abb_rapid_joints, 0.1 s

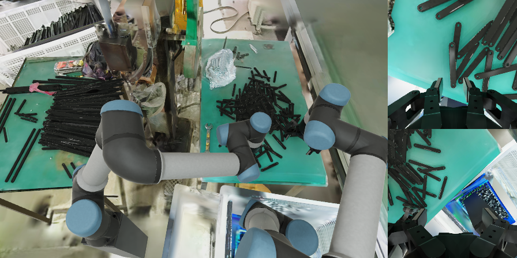R joints -205 -118 117 -88 -91 17, 318 -386 313, -3 -1 -100, -66 -75 2, 85. L joints -251 -58 83 -114 -90 -98, 342 -220 130, 0 0 -100, 44 -90 -1, 33. Camera -148 -15 1101, 54 4 -84, 9 -100 1
T_ROB_R: MoveAbsJ [-204.7,-117.5,116.9,-87.9,-90.9,17.0], vmax, fine, tool0;
T_ROB_R: g_MoveTo 84.9;
T_ROB_L: MoveAbsJ [-251.5,-57.9,82.6,-114.5,-90.1,-97.9], vmax, fine, tool0;
T_ROB_L: g_MoveTo 32.7;

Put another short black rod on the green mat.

T_ROB_L: MoveAbsJ [-251.0,-56.9,83.6,-116.5,-90.1,-97.9], vmax, fine, tool0;
T_ROB_L: g_MoveTo 32.8;
